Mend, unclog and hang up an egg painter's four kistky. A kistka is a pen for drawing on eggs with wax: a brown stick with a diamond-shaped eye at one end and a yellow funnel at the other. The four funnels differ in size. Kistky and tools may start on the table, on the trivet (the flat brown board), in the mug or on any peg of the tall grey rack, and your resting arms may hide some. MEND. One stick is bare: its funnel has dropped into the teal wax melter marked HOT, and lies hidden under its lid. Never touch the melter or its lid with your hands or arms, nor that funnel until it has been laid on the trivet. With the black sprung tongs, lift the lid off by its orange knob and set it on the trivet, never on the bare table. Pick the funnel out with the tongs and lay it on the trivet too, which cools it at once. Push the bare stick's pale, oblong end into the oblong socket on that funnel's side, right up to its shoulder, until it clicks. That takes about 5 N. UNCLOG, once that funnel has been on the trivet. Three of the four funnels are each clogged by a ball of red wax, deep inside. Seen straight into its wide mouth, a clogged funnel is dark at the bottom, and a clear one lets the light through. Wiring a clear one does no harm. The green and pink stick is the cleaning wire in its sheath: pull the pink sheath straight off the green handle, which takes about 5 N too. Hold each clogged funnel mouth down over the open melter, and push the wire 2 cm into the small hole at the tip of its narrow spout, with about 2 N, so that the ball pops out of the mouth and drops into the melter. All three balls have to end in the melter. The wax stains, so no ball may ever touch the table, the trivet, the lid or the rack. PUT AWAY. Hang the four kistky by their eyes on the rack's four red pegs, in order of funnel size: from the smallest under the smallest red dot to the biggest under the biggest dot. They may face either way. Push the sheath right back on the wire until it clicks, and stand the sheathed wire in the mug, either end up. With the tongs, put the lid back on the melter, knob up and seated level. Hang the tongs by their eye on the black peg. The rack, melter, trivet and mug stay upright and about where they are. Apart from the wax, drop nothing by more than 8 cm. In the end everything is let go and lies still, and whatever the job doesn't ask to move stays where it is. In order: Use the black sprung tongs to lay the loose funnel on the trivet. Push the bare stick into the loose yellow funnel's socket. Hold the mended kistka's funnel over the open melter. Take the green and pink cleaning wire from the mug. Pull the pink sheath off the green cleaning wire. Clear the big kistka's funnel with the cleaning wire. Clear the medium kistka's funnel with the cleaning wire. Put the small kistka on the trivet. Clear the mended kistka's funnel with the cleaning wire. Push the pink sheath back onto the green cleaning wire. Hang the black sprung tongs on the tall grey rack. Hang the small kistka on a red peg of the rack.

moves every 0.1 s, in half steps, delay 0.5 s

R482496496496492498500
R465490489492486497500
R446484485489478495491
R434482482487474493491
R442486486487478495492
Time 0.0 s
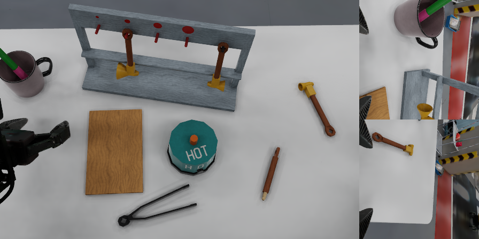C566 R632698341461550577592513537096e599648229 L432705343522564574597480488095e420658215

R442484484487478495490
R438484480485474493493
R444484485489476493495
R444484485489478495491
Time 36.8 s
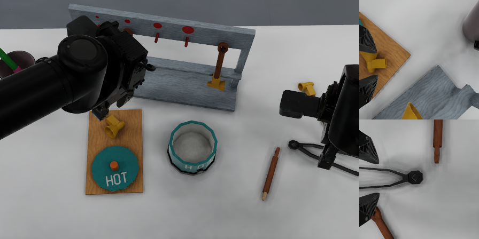C566 R593716327515599495532500595053e608606268 L466703346481598499568514572039e428612282

R486450501509506513500e535490464
R480472498516508523500
R477494488517510529494
R477500486519512532494
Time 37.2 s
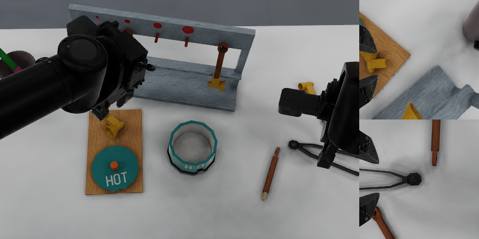C566 R592711327515599495531500595053e610605267 L466703346482598499568514572039e428612282

R477502486519512532493
R478500484519512532495
R479502486519514530495
R482504484517516527500
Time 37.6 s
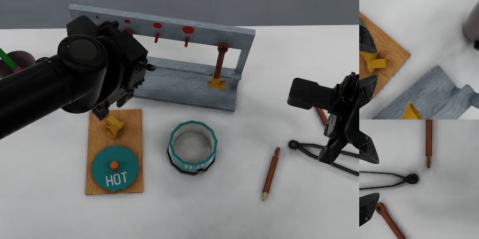C566 R587704327501600504536496593052e617603259 L466703346482598499568514572039e428612282

R482504484512522523500
R483502486510528519500
R483502488508532517500
R483504486508534515500
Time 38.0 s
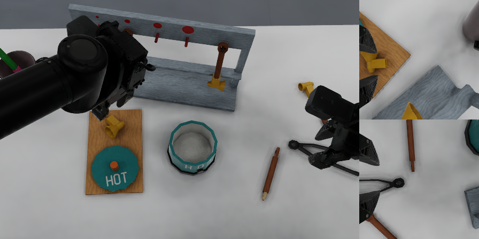C566 R581704325478596520545492589045e624602247 L466703346482598499568514572039e428612282

R485504487506534516500 Le500490504
R481504486506534516500 Le500490504
R483502488506536516500
R480504484506536516500
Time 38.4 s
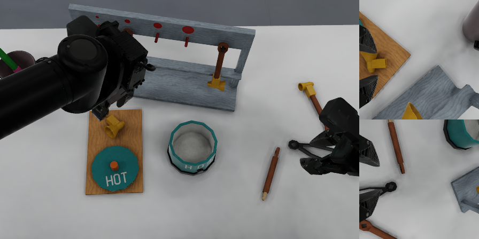C566 R576704323469588535565492576043e628601238 L466703346482598499568514572039e428612282

R484508483503534512500
R482510480499534512500
R482506484495534509500
R484506483488534503500
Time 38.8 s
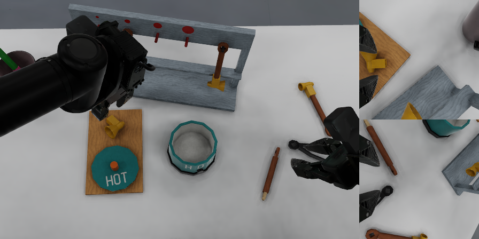C566 R572704323470583546581497559043e629600235 L466703346481598499568514572039e428611282

R479502488486534501500
R475500492484534500500
R476498496484534500500
R476496496486534499500e482540522
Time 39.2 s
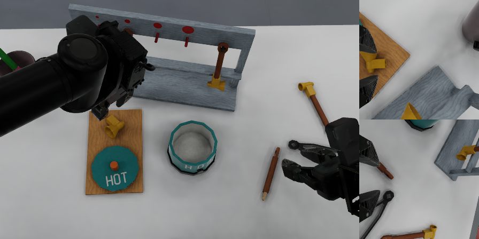C566 R570705320479582554594503533043e629602234 L466704346481598498568514572039e428611282

R480498496486534499500e480542520
R477502490484532502500
R485502495490520501500
R488500499492518499500
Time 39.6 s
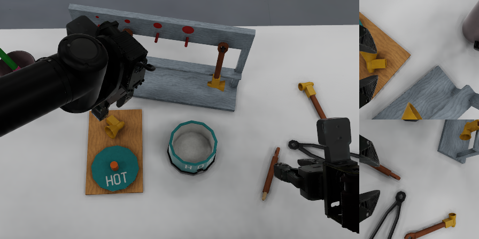C566 R567705318493588548600504507043e627607237 L466703346481598499568514572039e428611282

R492502497488524497500
R484500498490522501500
R488498499490522501500
R489500495488524499500
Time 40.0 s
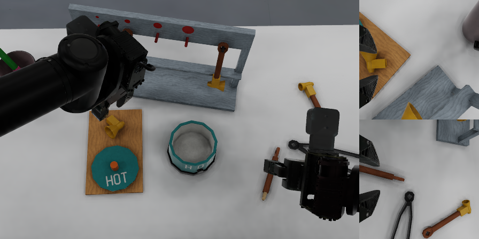C566 R563705316501591541599504489043e624612241 L466703346481598499568514572039e428611282

R490500499494514499500
R494500503
hold
hold
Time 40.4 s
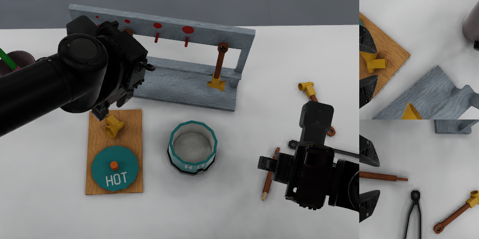C566 R561706315509595531595501470043e621617245 L466703346482598499568514572039e428611282

hold
R503510506 L498510498
R503522508 L496522498
R503536510 L492538497500498498500
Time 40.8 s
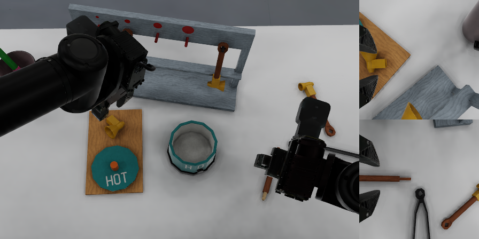C566 R560706315510595529594500467043e619619246 L466703346482598499568514572039e428611282

R503546510498502500500 L489548495
R505542508 L487544493
R503532506 L491534495
R502520502 L494520497
R500514500 L494514497
R500508498500500500460 L496508498500500502461
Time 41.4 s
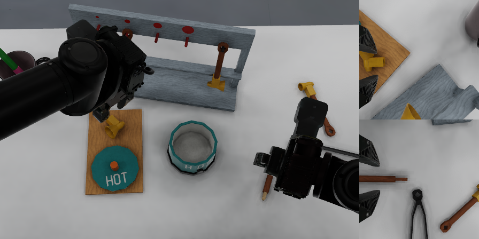C566 R561712318511595529594500466043e617621247 L465710346483599499568512573039e429613282

R500504498500500500460 L496506498500500502461
R500502496500500500467 L498504498500500500471
R500502496498498500487 L498504498500500500483
R500502496498498500489 L498504498500500500483
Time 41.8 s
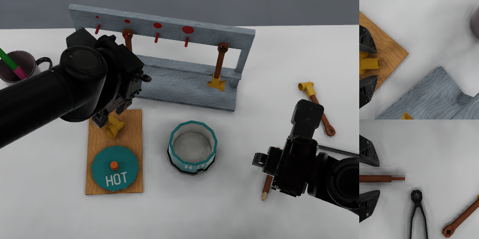C566 R562716319511595529594500465043e616623248 L464713346483599499567512573039e430615281

R500502496498500500489 L498504498500500500483
R500502496500500500489 L498504498
R500486496 L498488498
R500470496 L498474498
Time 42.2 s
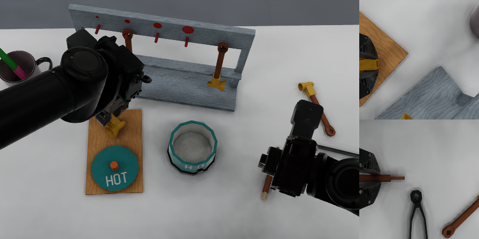C566 R562716319511595530594500466012e616623248 L464713346483598499567513573018e430615281

R491446509502498504490 L500452498502502498490
R478430522505494510490 L506438499506506495490
R459440532508490515490 L509454493509510491490
R446454539508486519490 L513474489513516489490
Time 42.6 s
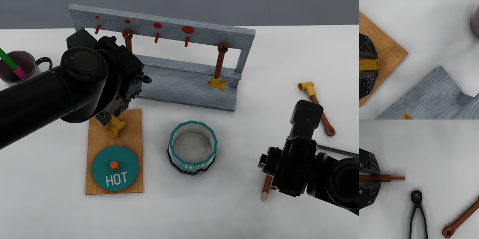C566 R561716318511595529594500466012e616622248 L464713345483598499568513573018e429614281

R445464537508486519490 L513486485513516489490
R444466542508486519490 L515490485513516489490
R440468540508486519490 L514492483515516487490
R438466540508486521490 L512492481515516487490
